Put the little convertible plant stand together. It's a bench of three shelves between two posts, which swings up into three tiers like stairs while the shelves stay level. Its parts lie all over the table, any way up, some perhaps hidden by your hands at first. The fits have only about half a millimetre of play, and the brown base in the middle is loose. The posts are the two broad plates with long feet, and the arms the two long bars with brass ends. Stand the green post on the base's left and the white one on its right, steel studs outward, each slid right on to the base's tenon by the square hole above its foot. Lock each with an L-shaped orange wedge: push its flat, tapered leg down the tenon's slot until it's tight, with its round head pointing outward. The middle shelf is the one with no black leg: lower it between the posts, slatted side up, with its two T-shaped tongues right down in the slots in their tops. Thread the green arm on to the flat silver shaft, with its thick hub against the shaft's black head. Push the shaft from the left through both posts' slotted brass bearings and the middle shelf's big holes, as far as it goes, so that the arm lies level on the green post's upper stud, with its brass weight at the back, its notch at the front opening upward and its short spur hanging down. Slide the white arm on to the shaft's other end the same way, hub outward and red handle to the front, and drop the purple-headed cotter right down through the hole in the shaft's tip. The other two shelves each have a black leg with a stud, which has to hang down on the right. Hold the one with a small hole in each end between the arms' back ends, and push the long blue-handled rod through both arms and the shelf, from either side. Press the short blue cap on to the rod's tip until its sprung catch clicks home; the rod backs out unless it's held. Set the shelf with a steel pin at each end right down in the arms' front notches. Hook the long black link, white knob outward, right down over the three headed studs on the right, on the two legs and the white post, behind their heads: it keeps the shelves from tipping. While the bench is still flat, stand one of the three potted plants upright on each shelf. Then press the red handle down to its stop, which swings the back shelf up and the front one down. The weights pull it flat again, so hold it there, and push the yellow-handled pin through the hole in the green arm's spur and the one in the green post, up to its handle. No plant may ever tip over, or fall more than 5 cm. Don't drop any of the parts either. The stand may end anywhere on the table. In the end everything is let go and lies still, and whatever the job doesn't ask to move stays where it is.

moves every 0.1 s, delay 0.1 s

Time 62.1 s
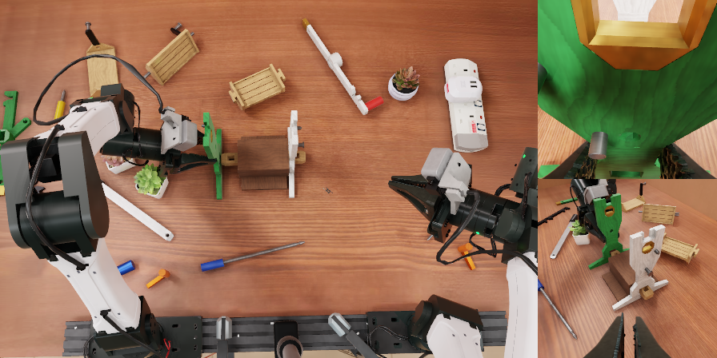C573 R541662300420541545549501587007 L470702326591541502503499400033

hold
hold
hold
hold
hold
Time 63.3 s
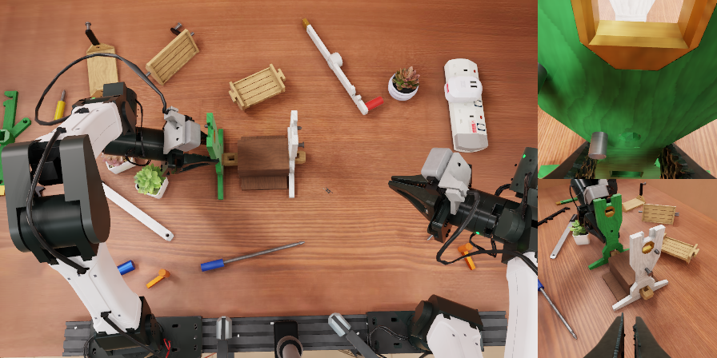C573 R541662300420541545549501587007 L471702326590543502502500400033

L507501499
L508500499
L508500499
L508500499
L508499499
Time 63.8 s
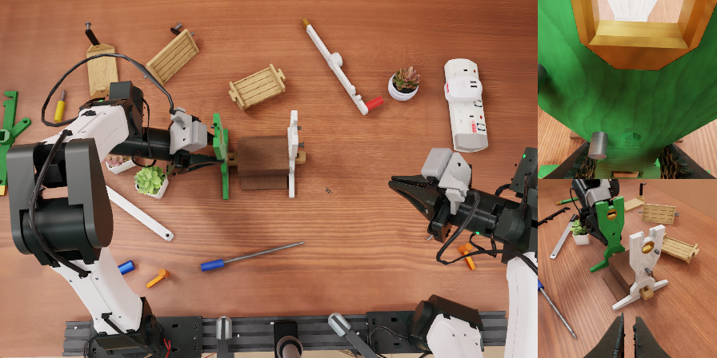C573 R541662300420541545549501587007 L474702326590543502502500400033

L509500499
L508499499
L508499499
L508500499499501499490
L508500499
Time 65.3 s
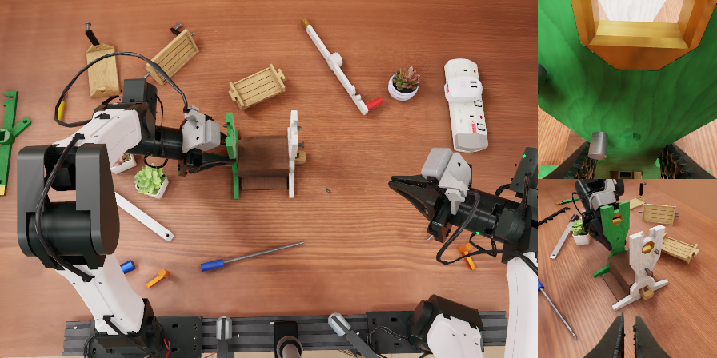C573 R541662300420541545549501587007 L479702326590544502502500400033

hold
L501499499499500499517
L501500499499500499517
L501500499499500499515
hold
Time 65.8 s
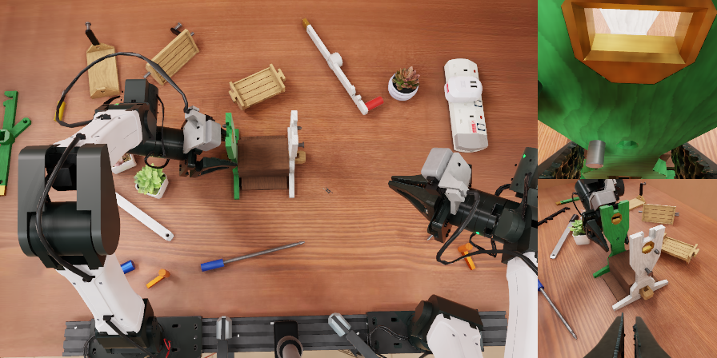C573 R541662300420541545549501587007 L480702326591542501502499400049

L498502501
L498502501
L495502504501499502500
L493501507503498503500
L486499507503498503500
L480496506502498504500
L469489504501499506500
L463481504503500508500
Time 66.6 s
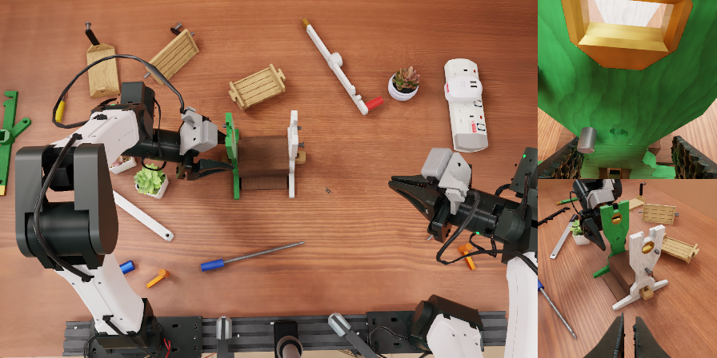C573 R541662300420541545549501587007 L476701324590543500504492400050

L473480496502503513500
L484481488500505518500
L492483484497506522500
L495487482494504523500
L497491481491503524500
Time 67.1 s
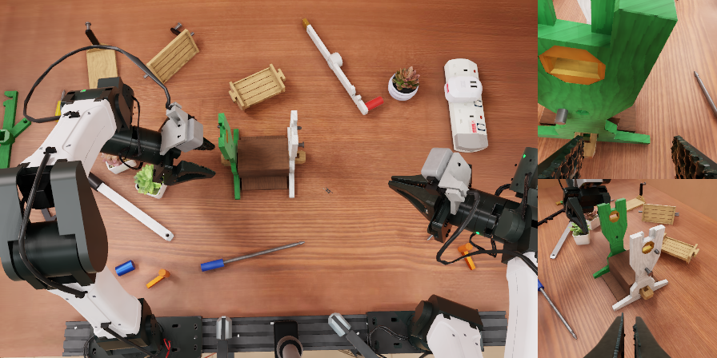C573 R541662300420541545549501587007 L471692316582556492502483401050

L496492479488501525500
L496492479487500525500
L496491481488500525500
L495491481488500525500
L495491481489500525500
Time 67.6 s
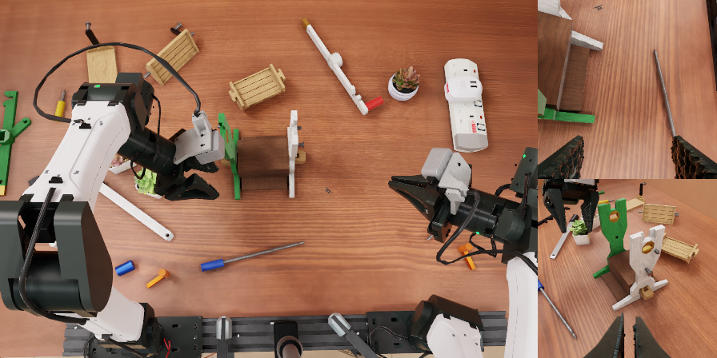C573 R541662300420541545549501587007 L473688304564572475506463407050

L494491481490499526500
L494490482490499526500
L491493483492498527500
L489497485495498527500
L484504485498497529500
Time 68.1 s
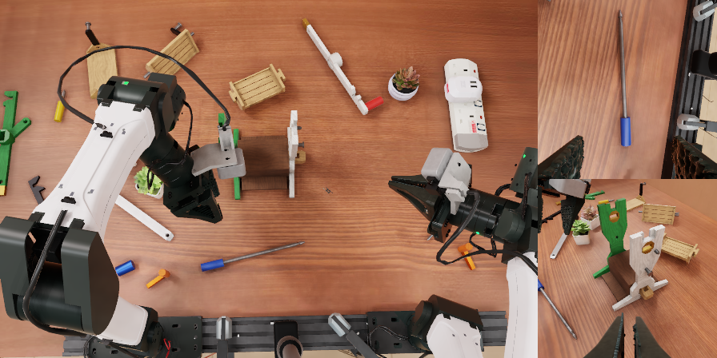C573 R541662300420541545549501587007 L473685292541582460517450415050

L480510485500497530500
L475515485502496530500
L473519486503496531500
L472519489505496531500
L472519490506496531500
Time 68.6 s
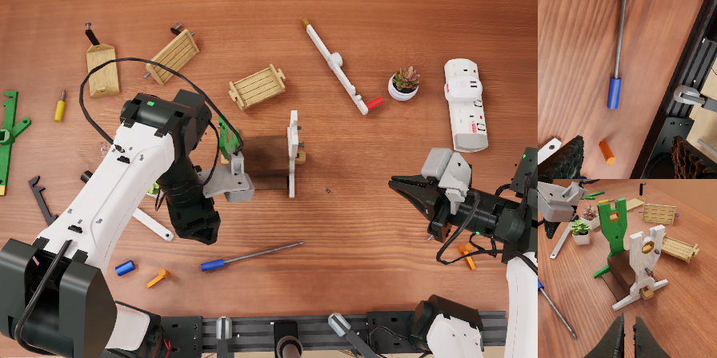C573 R541662300420541545549501587007 L468689284511592462536460416050

L471519490507496531500
L471518491507496531500
L470518492508496531500
L470518493509497531500
L471520494508497528500
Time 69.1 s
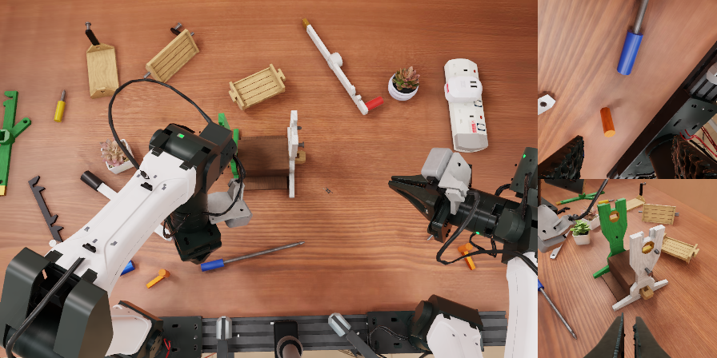C573 R541662300420541545549501587007 L461696277485593466548477415050

L472520496508498525500
L474519498507498521500
L478516499506499518500
L483511501504500514500
L485509502503501511500
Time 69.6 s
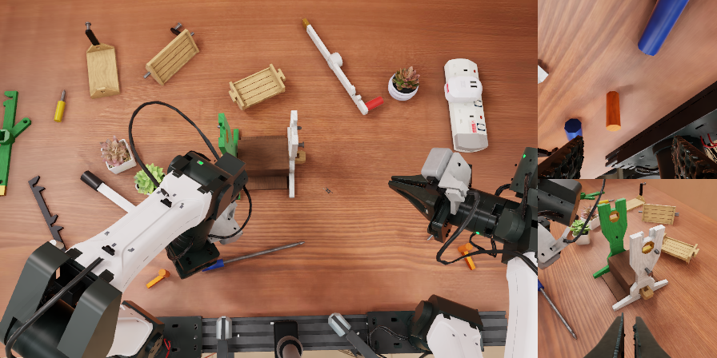C573 R541662300420541545549501587007 L454703273467590470554492416050

L486510502503502509500
L486510501502502509500
L487509501502502508500
L488508502502502508500
L488508502501502508500
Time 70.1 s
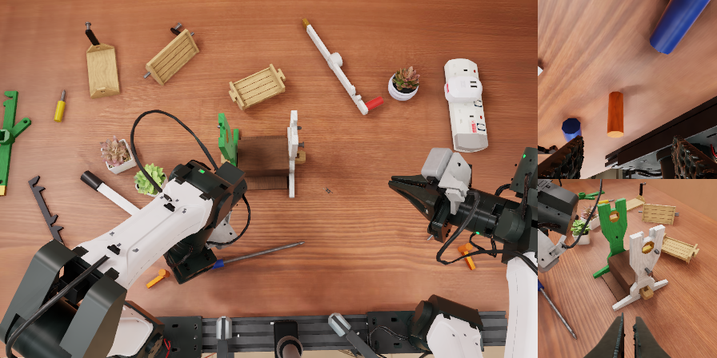C573 R541662300420541545549501587007 L452707272464589471555495417050

L491505502502502506500
L493503503502502505500
L494501504502502504500
L495501505502502504500
L495501505502502504500
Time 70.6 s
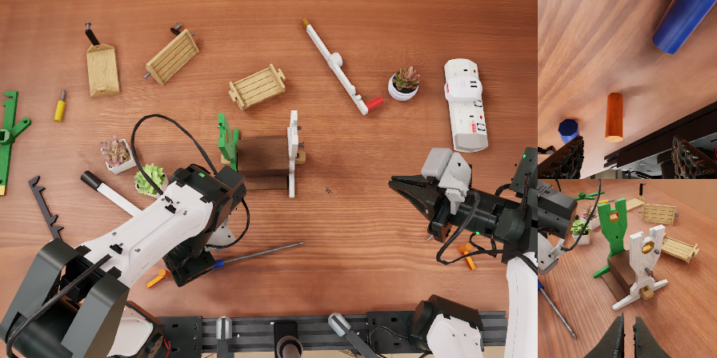C573 R541662300420541545549501587007 L451708271463588471556496417050

L495501505502502504500
L495501505502502504500
L495501504501502504500
L496501503501502503500
L497501502
hold
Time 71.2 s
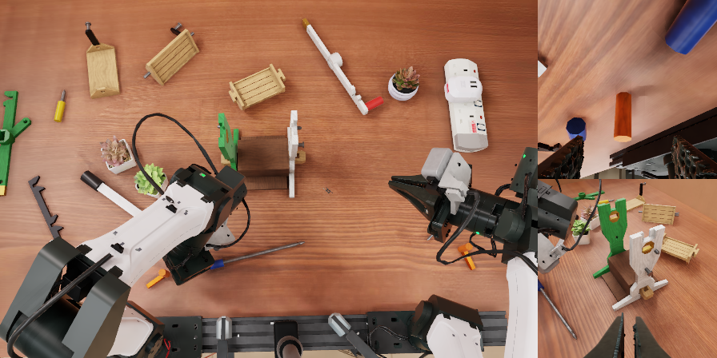C573 R541662300420541545549501587007 L450708273460588474554499416050

hold
hold
hold
hold
L499503498499500500489
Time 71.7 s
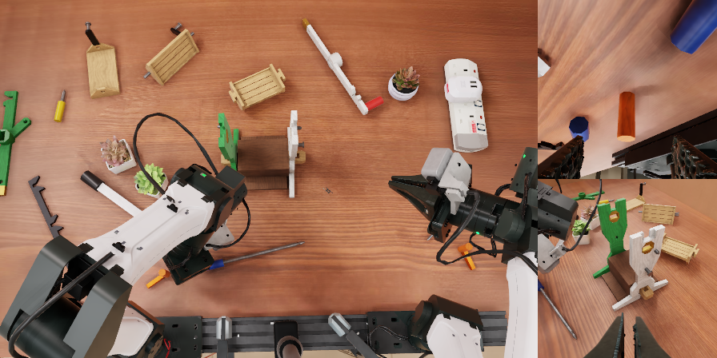C573 R541662300420541545549501587007 L450708273459587474554500416047

L497505498499499500489
L496506497499499500495
L495506497
L495506497
L494506498
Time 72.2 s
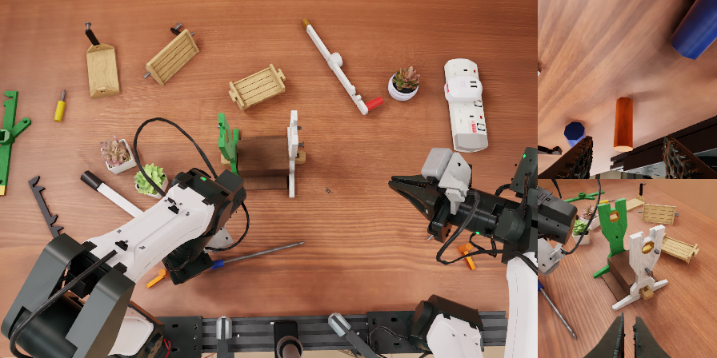C573 R541662300420541545549501587007 L449710272459587473554499416039

L495504499
L495505499
L495506499
L494506498
L494505498
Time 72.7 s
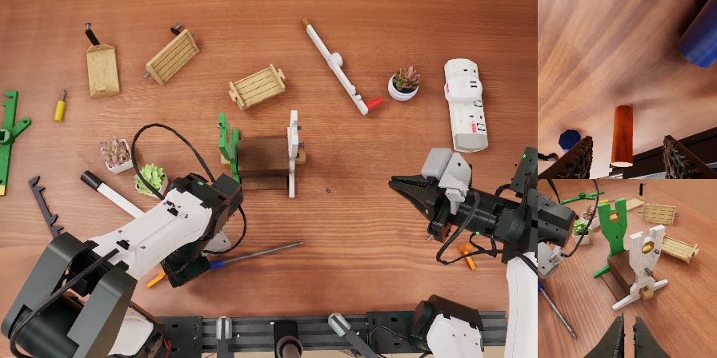C573 R541662300420541545549501587007 L448713271459587474554500416039

L495506498
L495507499
L494507498
L494505498
L494505498
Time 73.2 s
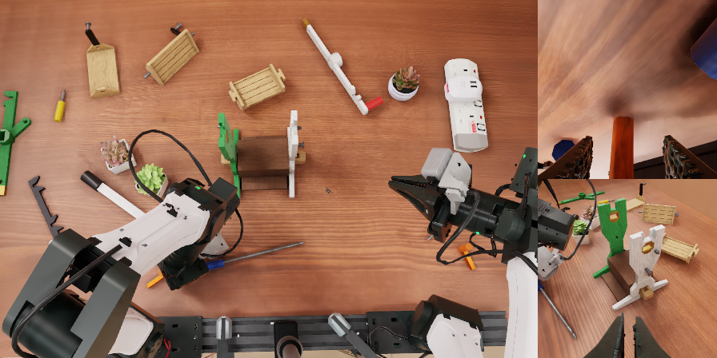C573 R541662300420541545549501587007 L446716270459587473554500416039

L495506499
L496504499
L497502499
L498500500
L498500501
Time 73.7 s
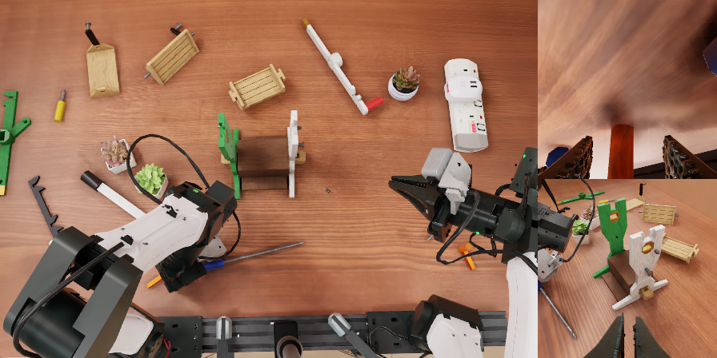C573 R541662300420541545549501587007 L445718269459587473554500416039

L498500501
L498500501
hold
hold
hold
L500500500500500501461
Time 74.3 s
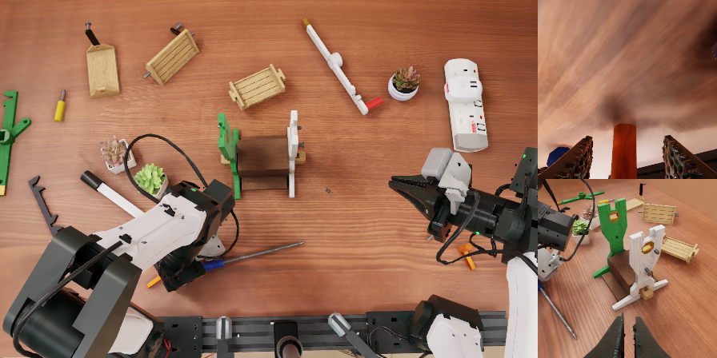C573 R541662300420541545549501587007 L445718269459587473554499416039

L500500500500500501461
L500500500500500500486
L501500500500500500489
L501500500500500500489
L501499500500500500489
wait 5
L501500500
L501490501
L501480501
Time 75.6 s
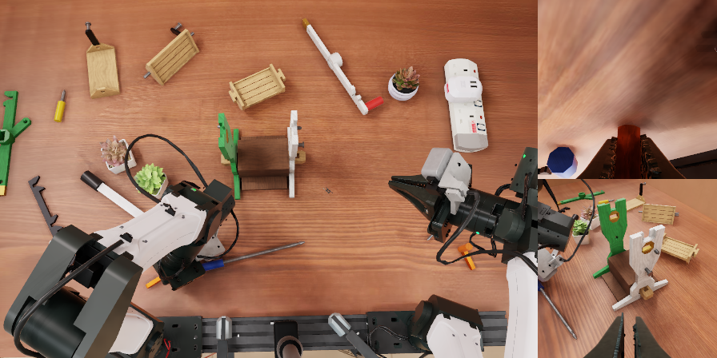C573 R541662300420541545549501587007 L444717268458586471554498416012

L503473505503499498490
L507471510506499497490
L506480509505499497490
L506490509504499497490
L505496507503499498490
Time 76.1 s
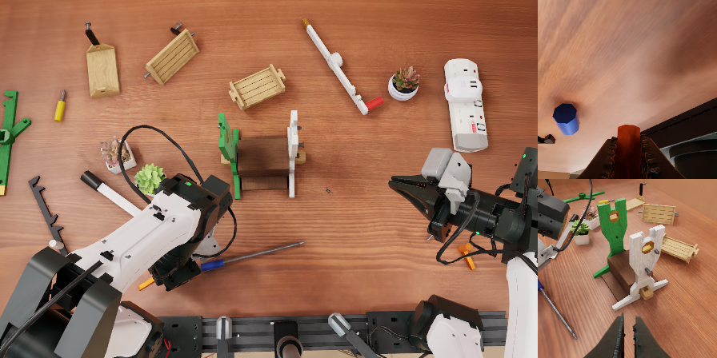C573 R541662300420541545549501587007 L444709268457585470554498416012

L504497506503500498490
L504497505503500498490
L504497505503500498490
L503497504503500498490
L503498503
L501499501
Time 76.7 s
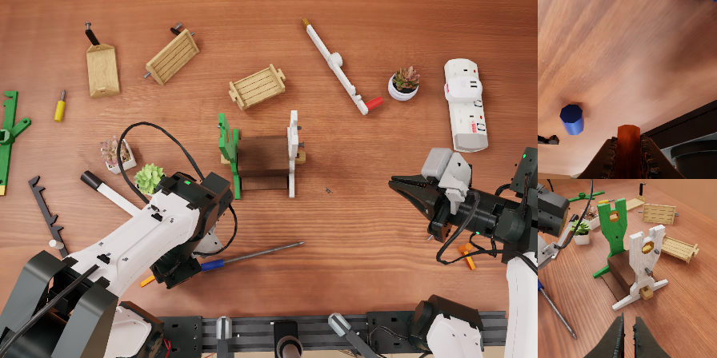C573 R541662300420541545549501587007 L445708270459587473554499416012

hold
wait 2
L502491501499499498490
L503481502499499497490
L508478513503502489490
L512479521505504483490
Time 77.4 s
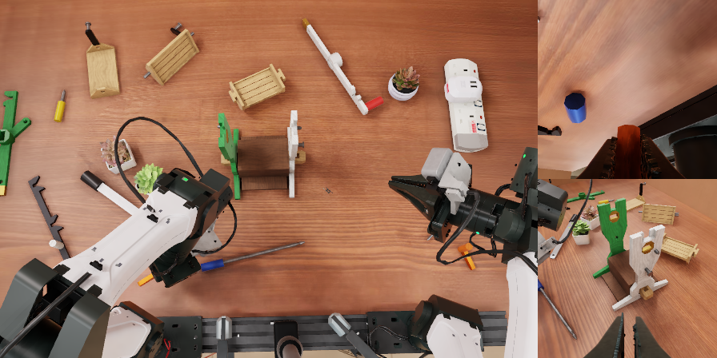C573 R541662300420541545549501587007 L446701272463590475555499416012

L514486526505507478490
L515492526504509477490
L516497526504511476490
L517497527505512475490
L518497527505512475490
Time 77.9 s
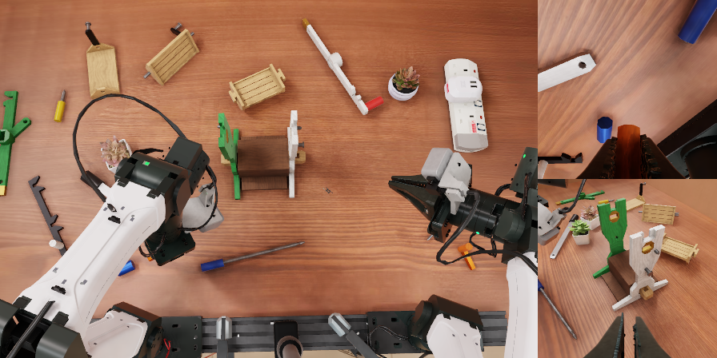C573 R541662300420541545549501587007 L450698282486598484550493413012

L518497527505512475490
L519497527505512474490
L520497527505512474490
L521497528505512474490
L522497528506512473490
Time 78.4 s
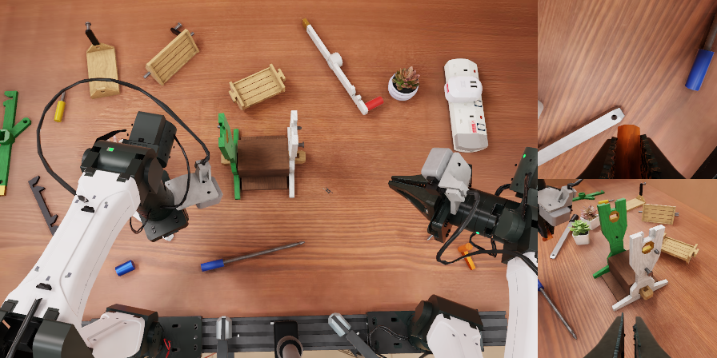C573 R541662300420541545549501587007 L455696294514599493539488409012

L522496528506512473490
L522496528507512472490
L522495529507511472490
L522495529508511472490
L522494530508511471490
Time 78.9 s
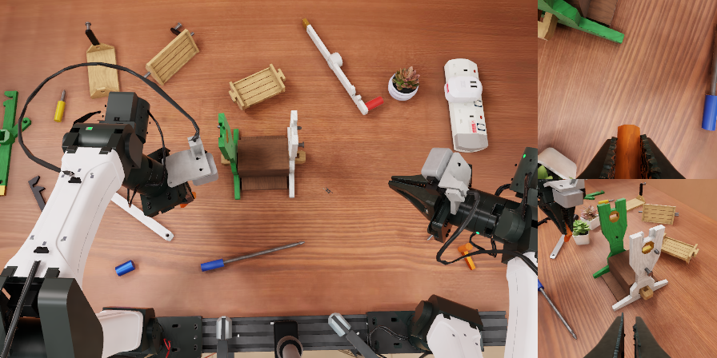C573 R541662300420541545549501587007 L461695306545589499525486404012

L521493530509510471490
L521492531509509471490
L521491530510509471490
L520491531510509471490
L519492531510508470490
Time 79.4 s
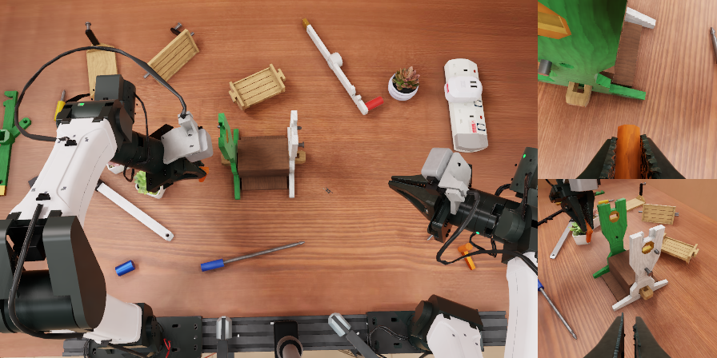C573 R541662300420541545549501587007 L466694316568573500513487402012

L523501528510508472490
L525508523509508474490
L522509516507507479490
L517510508505504485490
L514511503504503489490
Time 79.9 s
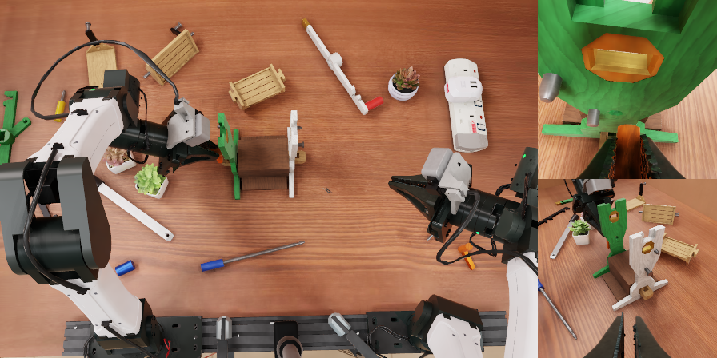C573 R541662300420541545549501587007 L472698325584554500504494400012

L513513497500502492490
L511518491497502493490
L509517489496502494490
L504507493499501496490
L501498499502500497490
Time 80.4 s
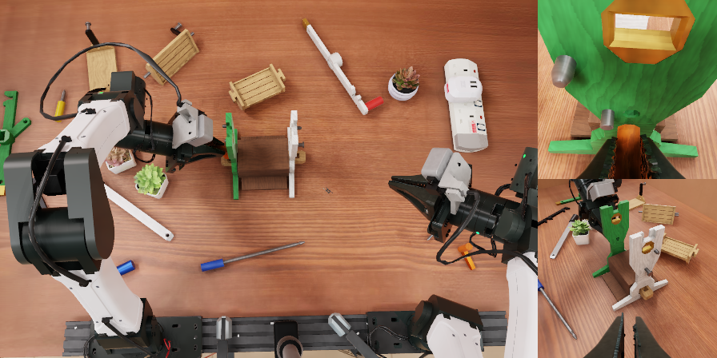C573 R541662300420541545549501587007 L474700326586551501503497400012

L501497499502500497490
L501498498502500497490
L502498498503501497490
L502498498502501497490
L503498497502501497490
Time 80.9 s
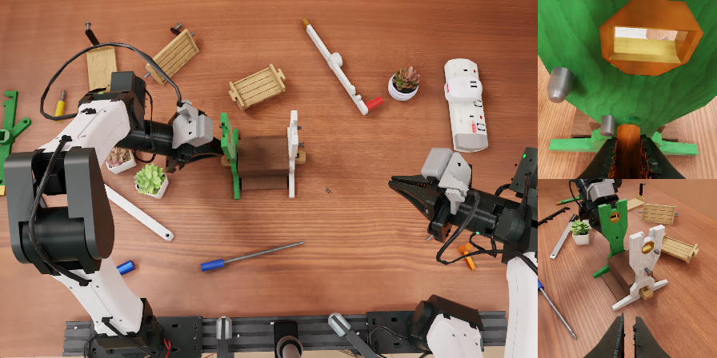C573 R541662300420541545549501587007 L474700326586551501503497400012

L503498498502501497490
L502498497502501497490
L502498497
L501499497
L501499498
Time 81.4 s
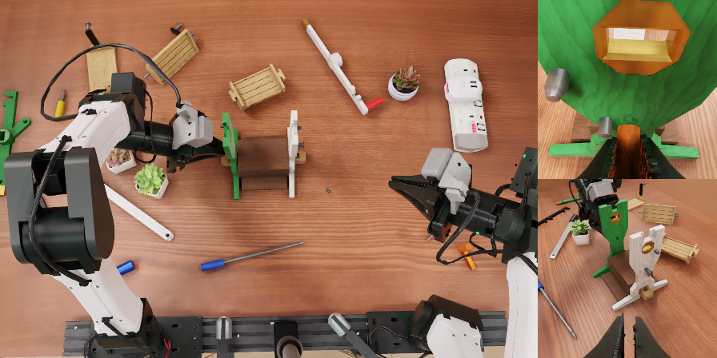C573 R541662300420541545549501587007 L474699326587549501502499400012

hold
hold
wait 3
L499502501500499501490
L497504502501498501490
L496505502
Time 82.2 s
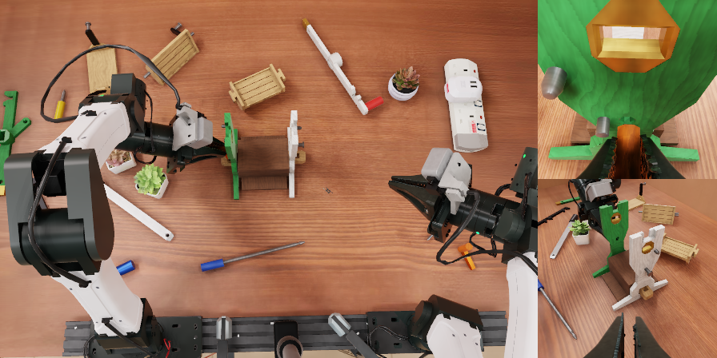C573 R541662300420541545549501587007 L474699326587549502502501400012

L497504501
L497503501
L497503501
L497503501
L497503501
L497503501
L498503501
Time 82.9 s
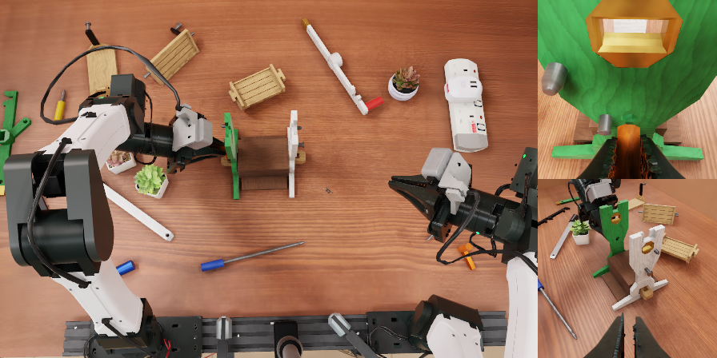C573 R541662300420541545549501587007 L474700326587549503502501400012

L499503500
L499503500
L499503500
L499503500
L499503500
L499502500
L500502500
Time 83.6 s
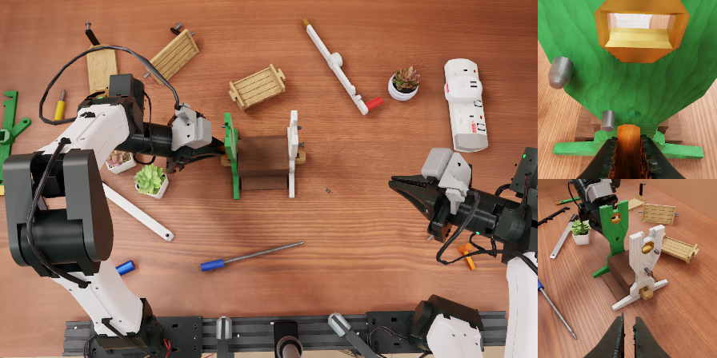C573 R541662300420541545549501587007 L474700327587549503503501400012

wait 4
L502502499
L503503499
L503504498
L504506497
L504506497
L504506497
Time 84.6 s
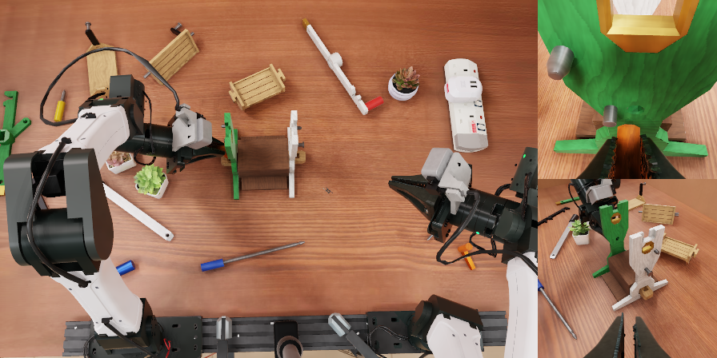C573 R541662300420541545549501587007 L474701327587550504504502400012

L503505496
L503505496
L503505496
L503505496
L502505496
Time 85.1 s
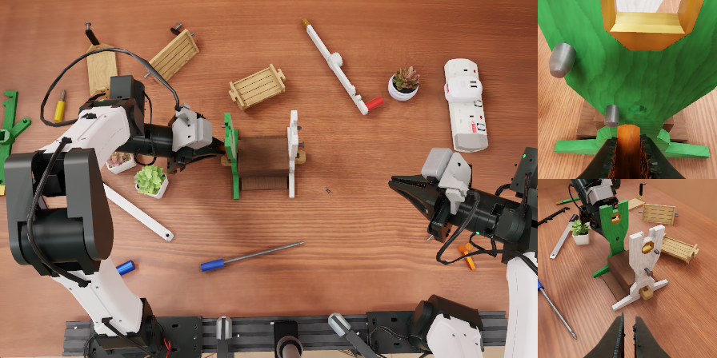C573 R541662300420541545549501587007 L474701327587549504504501400012

L502505496
L502505496
L502505497
L501505497
L501505497
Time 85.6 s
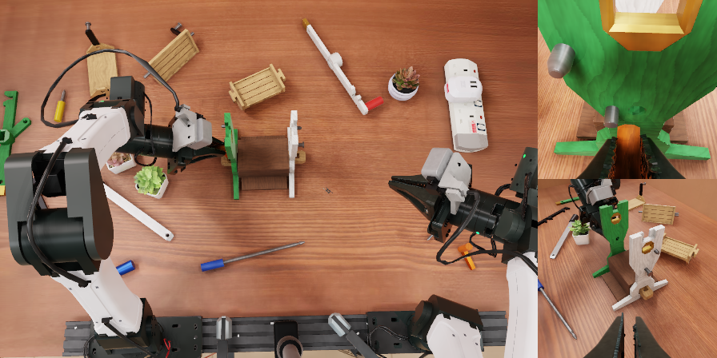C573 R541662300420541545549501587007 L474701327587548504504502400012

L502503497499502501490
L503501496
L503500497
L503500497
L503500497
L503500497
L503500497
L502500498
hold
L500497501
L500497502
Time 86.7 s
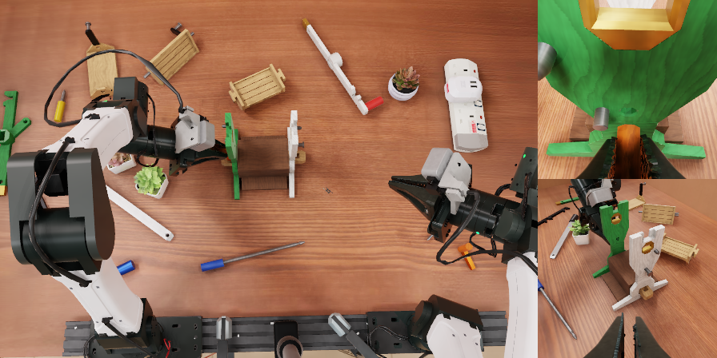C573 R541662300420541545549501587007 L475702326587550503502501400012

L500497502
L500497502
L500497502
L500497502
L500497502
L500497502
L500497502
L500498502
L500498501
L500498502
L500498501
L500498501
L500498501
L500498501
L500498501
L500498501
L500498501
L500498501
L500498501
L500498501
L500498501
L500498501
hold
L500499501
L500501501
L500502501
L500502501
L500502500
L500502500
L500502500
L500502500
L500502500
L500502500
L500503500
L500503499
L500503499
L500503499
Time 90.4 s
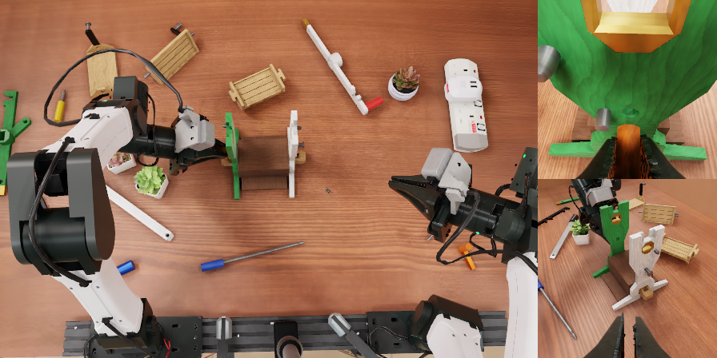C573 R541662300420541545549501587006 L475702326587549503502501400012

L500503499
L500503499
L500502499
L499502499
L499502499
L499502499
L500502499
L500502499
L499502499
L499502499
L499502499
L499502499
L500502499
L500502499
L499502499
L499503500
L500503501
L501503501
L501503501
L501503500
L501503500
L500503499
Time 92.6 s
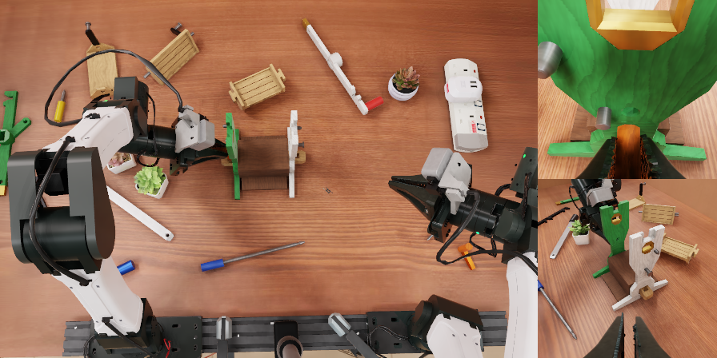C573 R541662300420541545549501587006 L475702326587549503503500400012

L498503499
L498503498
L497503498
L497503498
L496503499
L497503501
L497500503
L500497504
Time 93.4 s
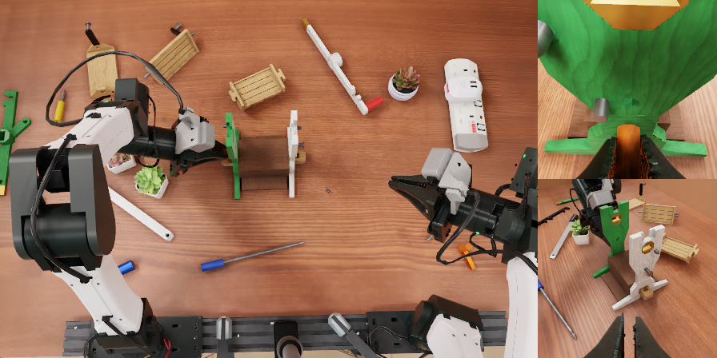C573 R541662300420541545549501587006 L475703326587549502502501400012

L502497504
L503496504
L503496503
L503496502
L503496501
